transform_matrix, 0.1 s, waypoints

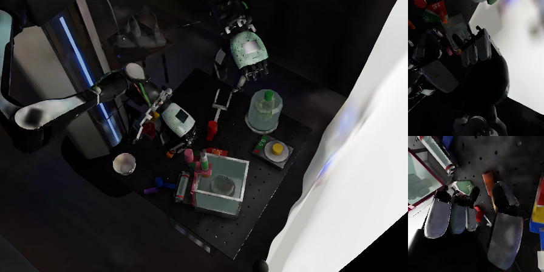R 383 -72 38, -2 17 -99, -100 -8 0, 30, tips 42 102 68, 45 45 74, 24 75 5, 38 75 -8, 53 71 -22. L 446 131 173, -21 -59 -78, 94 -34 0, 35, tips 21 -103 76, 22 -42 77, 16 -73 12, 32 -74 0, 49 -73 -10. Camera 724 -396 902, -28 41 -87, 82 57 0
right matrix: 0.082 -0.997 -0.017 0.383 -0.982 -0.083 0.169 -0.072 -0.170 0.003 -0.986 0.038; gripper: 0.030; thumb: 0.042 0.102 0.068; index: 0.045 0.045 0.074; middle: 0.024 0.075 0.005; ring: 0.038 0.075 -0.008; little: 0.053 0.071 -0.022
left matrix: 0.267 0.940 -0.215 0.446 0.728 -0.342 -0.594 0.131 -0.632 0.002 -0.775 0.173; gripper: 0.035; thumb: 0.021 -0.103 0.076; index: 0.022 -0.042 0.077; middle: 0.016 -0.073 0.012; ring: 0.032 -0.074 0.000; little: 0.049 -0.073 -0.010

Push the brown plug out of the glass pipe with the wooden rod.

right matrix: 0.081 -0.997 -0.018 0.381 -0.982 -0.083 0.169 -0.071 -0.170 0.004 -0.985 0.027; gripper: 0.035; thumb: 0.042 0.100 0.068; index: 0.044 0.047 0.073
left matrix: 0.263 0.941 -0.215 0.446 0.725 -0.340 -0.600 0.132 -0.637 0.002 -0.771 0.173; gripper: 0.041; thumb: 0.021 -0.102 0.076; index: 0.022 -0.043 0.077
